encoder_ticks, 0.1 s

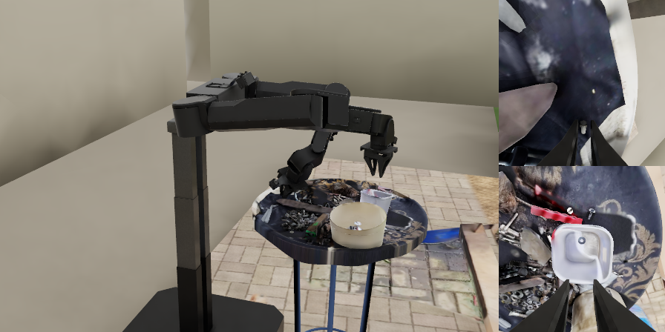R joints -99 7 113 -59 -104 20 73, 662 -1 149, 2 3 -100, 93 -37 1, 25. L joints 86 -9 -121 99 97 -36 -73, 344 33 18, -42 27 -87, -74 45 50, 13. Torso joints 60. Base. Camera 800 -1734 790, -30 89 -34, 95 31 0
920,2128,3335,1380,863,2275,2881,25,3026,1950,671,3179,3147,1639,1218,13,60,0,0,2048

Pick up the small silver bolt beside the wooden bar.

920,2128,3335,1380,863,2275,2881,24,3026,1945,671,3183,3147,1640,1218,13,60,0,0,2048
